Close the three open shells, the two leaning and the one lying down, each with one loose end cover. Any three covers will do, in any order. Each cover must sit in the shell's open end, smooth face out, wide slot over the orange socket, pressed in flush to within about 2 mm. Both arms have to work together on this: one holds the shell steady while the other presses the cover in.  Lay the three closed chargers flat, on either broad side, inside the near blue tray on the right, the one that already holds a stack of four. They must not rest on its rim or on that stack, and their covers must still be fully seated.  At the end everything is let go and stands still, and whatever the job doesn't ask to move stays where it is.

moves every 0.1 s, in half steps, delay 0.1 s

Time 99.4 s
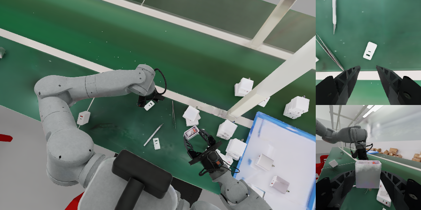C573 R533714284446507584584500554055e594653179 L493747331509599505415505553039e409680314

L480520470493544517500
L485526476495532512500
L488526481496522509500
L495524489497512504500e507482510
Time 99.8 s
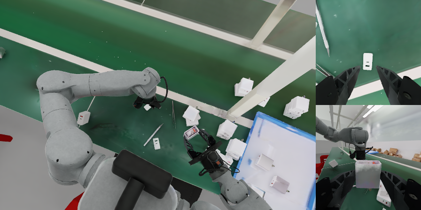C573 R533714284446507584584500554055e594653179 L490750327501600501429500571039e411677317

L496522493e504476512
L494510501
L496504500
hold
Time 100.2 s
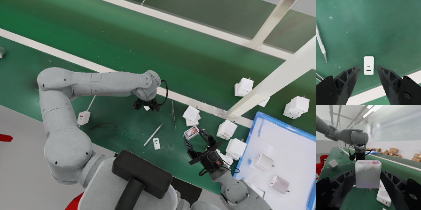C573 R533714284446507584584500554055e594653179 L490753325501600500432500573039e412674318

hold
L497502499
L497502499
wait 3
L498504501
L498506501
L498508501
L500508500e508476512
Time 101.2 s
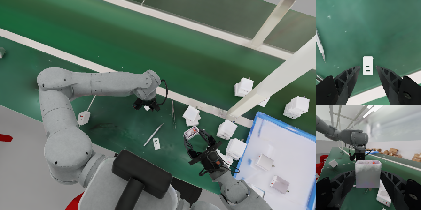C573 R533714284446507584584500554055e594653179 L490754326501600500432500573039e412674318

L500506500e509470513
L496502506
L498504501
L500506500
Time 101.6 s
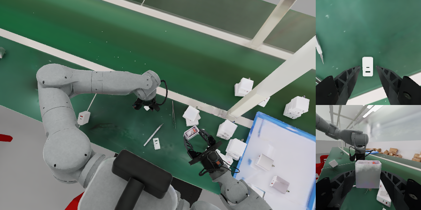C573 R533714284446507584584500554055e594653179 L490755326500600500432500574039e412671320

L500506500e506484508
L499506498e507482510
L499504503
L500504500
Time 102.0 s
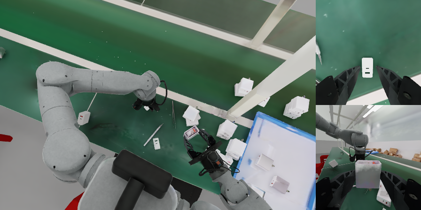C573 R533714284446507584584500554055e594653179 L489756326501600500432500573039e413669320

L501506497
L500500500
hold
hold
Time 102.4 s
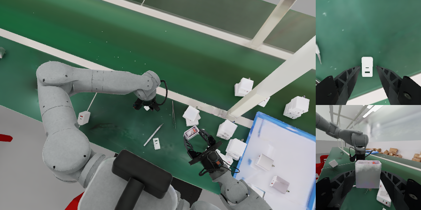C573 R533714284446507584584500554055e594653179 L490756326501600500432500573039e413668320

hold
L500500500500500500494
L500502500500500500494
L500502500500500500489
L500500500500500500489
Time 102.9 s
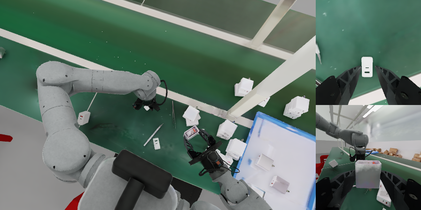C573 R533714284446507584584500554055e594653179 L490756326501600500432500573033e413668320

L501500497500500500489
L501500497500500500489
L500500500500500500491
L500500500500500500492
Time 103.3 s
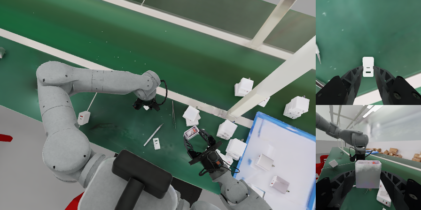C573 R533714284446507584584500554055e594653179 L490756327501600500432500573023e413668320

L500500500500500500494
L500492500500500500504
L500482500
L501454502
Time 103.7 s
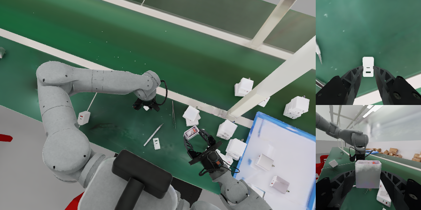C573 R533714284446507584584500554055e594653179 L489755326500600500432500573023e413668321

L500432504
L513406503501502493500
L521392496499502489500e486440503
L537390481495504482500e487442502
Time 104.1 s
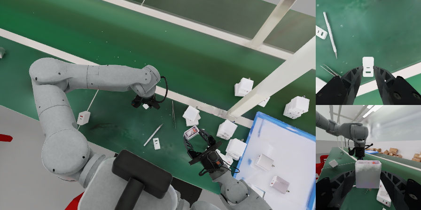C573 R533714284446507584584500554055e594653179 L490741324502600497432503573023e411662321

L547396469493506477500
L567410447488508472500
L584420436487510471500
L591428424490512476500
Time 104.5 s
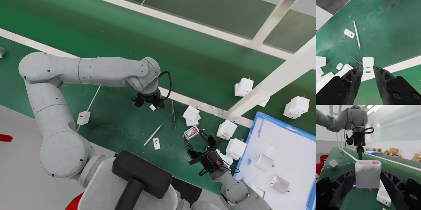C573 R533714284446507584584500554055e594653179 L501723315518598489437520575023e411654322

L592430421494510485500
L592430421502512499500
L591432424509512509500
L587442433514512513500
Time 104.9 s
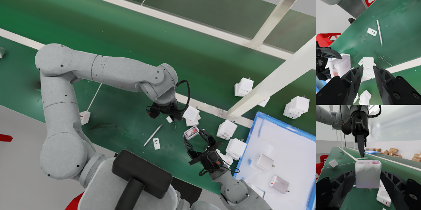C573 R533714284446507584584500554055e594653179 L519710298522596484444526579023e427649326

L577454440515510520500
L560470456512508519500
L546482467511506517500e594432469
L527496486507502510500e552438474
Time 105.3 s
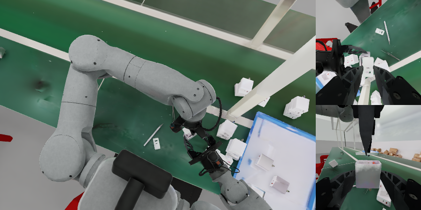C573 R533714284446507584584500554055e594653179 L532702285508599490447513584023e454638326

L513504500506500504500
L503504505
Le502488495
L504498503e498488496
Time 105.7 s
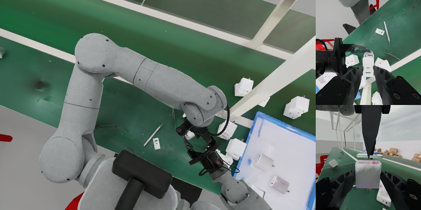C573 R533714284446507584584500554055e594653179 L535703284504600492448509585023e460632323

hold
hold
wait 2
L497504499500498500500
L491510496500496500500
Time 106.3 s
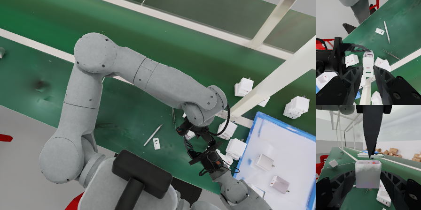C573 R533714284446507584584500554055e594653179 L535703284504600492447509584023e460630322

L492514497e495472491
L495514498e501466488
L496512506
L498512501
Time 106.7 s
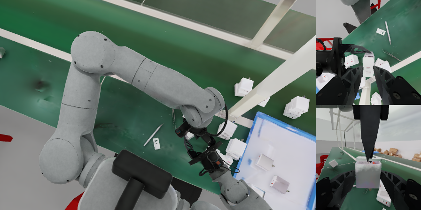C573 R533714284446507584584500554055e594653179 L534705284505600492446509584023e460626321

L499510498
L499510498e504482491
L499508498e503480492
L496504502
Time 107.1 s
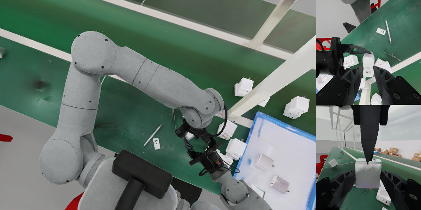C573 R534714284446508584584500554055e594653179 L534706284505600492446509584023e460625321

R498496501 L496502502
R500496500 L498502501
L497504499
L497504499
L498502501
hold
L498500501
L500496500
L500500500
L500506500
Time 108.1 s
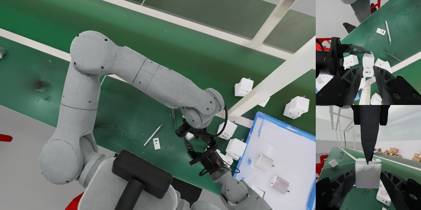C573 R534714284446507584584500554055e594653179 L534706284505600492446509584023e460624320

L499506498500500500514e504488494
L497504499500500500510e501486493
L496496502501500502505
L495492503
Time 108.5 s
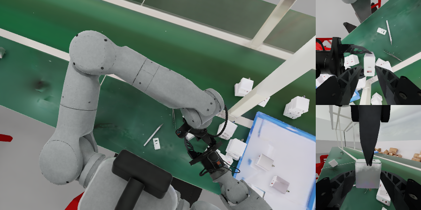C573 R534714284446507584584500554055e594653179 L535706283505600492446510583032e460622319

L497490504
R501504502 L499490503
R500506500 L501492502
R502506499 L503494501
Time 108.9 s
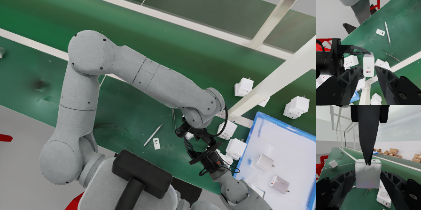C573 R533713284446506584584500554055e594653179 L534705284504600492446509584032e460621319

R502504499 L503496501
R502504499 L503496501
L503496501
L502496499
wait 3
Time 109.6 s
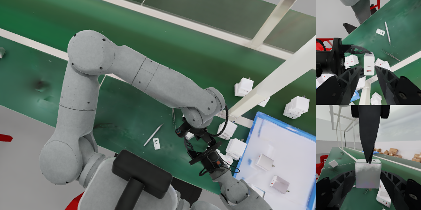C573 R533713284446507584584500554055e594653179 L534704284504600492446509584032e460621319

hold
L498496501
L496492502
L496494502500500500477
L498498501500500500477
L500502500500500500488
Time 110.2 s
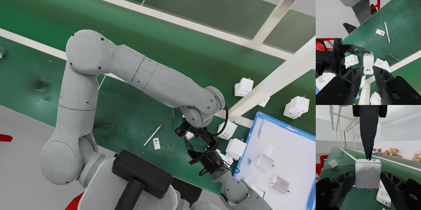C573 R533713284446507584584500554055e594653179 L534703284505600492445509583015e459620319

hold
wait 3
L500504500
L499506498
L499512498
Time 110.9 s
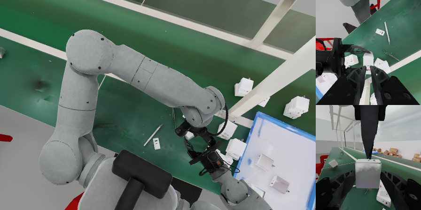C573 R533713284446507584584500554055e594653179 L534704284505600493446509583009e459621319

L499516498
R500492500501500502490 L501518497
R498484501504500503490 L501518497
R497476504506500504490 L499516498
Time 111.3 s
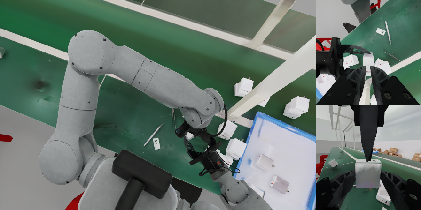C573 R534714284446508584584500554055e594653179 L534706284505600493446509583009e460622319

R494470505507500505490 L496516500
R493470504507500505490 L494514501
R491470505509498504490 L493514499
R491486505505498502490 L491504500
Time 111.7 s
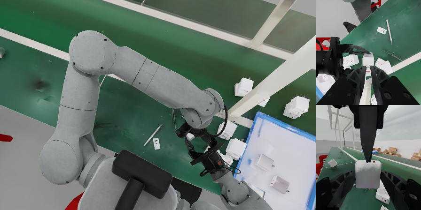C573 R535714284447508585585500553055e594652179 L535706284506600492446510583009e460622319

R491498505502498499490 L492494502
R493498504 L492484502
R496500502 L497476504
R496498502 L500482504
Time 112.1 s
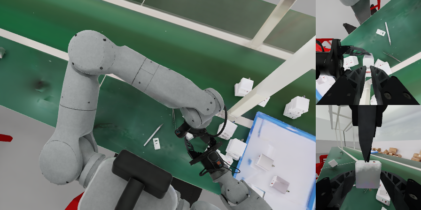C573 R534714284447508584584500554055e594652179 L534705283504600492446509583009e460621319

L502492504
hold
hold
R506498499496500497490 L499488503
R515500494490500494490 L497478504
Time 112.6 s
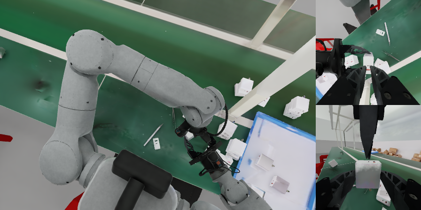C573 R534714284447508584584500554055e594651179 L534703284504600492446509583009e459620319

R535498489480500483490 L484460513
R549496486474498475490 L470448520
R571490481466498468490 L469456523502500499540
R586490479458498461490 L473472518502502499540e461472491
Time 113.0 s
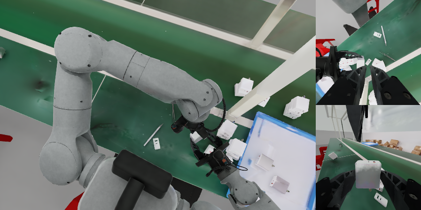C573 R542715281448529581584499554055e592640176 L529696287504600492445509583015e454617318

R598490477455496456490 L484488508500502500540e480474488
R602488475455496456490 L494496505502498499537
R612490476455494456490e478446505 L498500501500498500525
R616492476453494457490e496466518 L500500500500500500510
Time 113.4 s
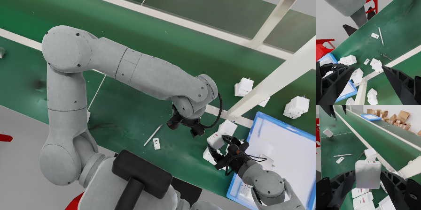C573 R561715275461568562581494558055e585625172 L527693288505600493446509584073e450613317

R622498475451492458490
R622498475454490458490 Le500484491
R626500478456490462490 Le501482488
R625506476456490466490
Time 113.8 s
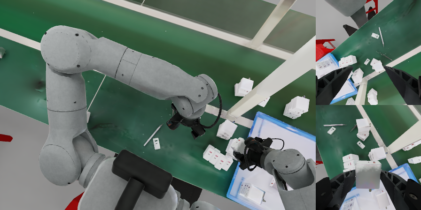C573 R586715269483594531575492566055e587621179 L527693288505600493446509584078e449612316

R626514478461490473490
R624520475463490476490
R628526473469488482490
R629530474474486489490
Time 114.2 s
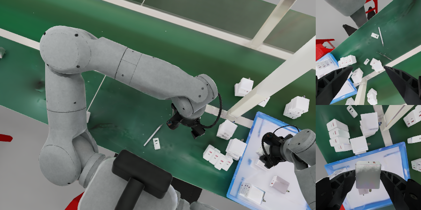C573 R611717264500600505568496573055e592620193 L527693288505600493446508584078e449611316

R628538477484486495490
R625542481492486502490
R607558481499490507490e526556538
R593570484504492507490e526566538
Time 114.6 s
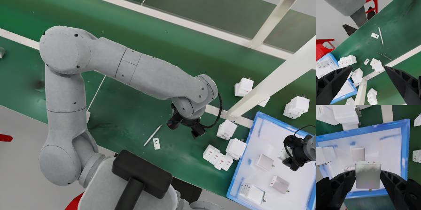C573 R636724261502600497559501581055e596622206 L527693288505600493446509584078e450611316

R561582487505494509490
R545584491505496506490
R522582491
R509578491 Le501492493
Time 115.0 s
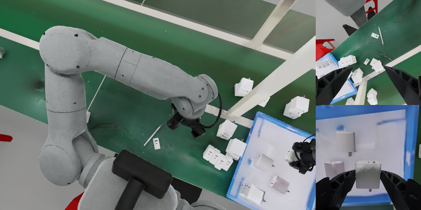C573 R648739260497600502555500584055e599633213 L527693288505600493446509584078e450611316

R500558496 Le501490493
R498542496
R500526500
R500516500
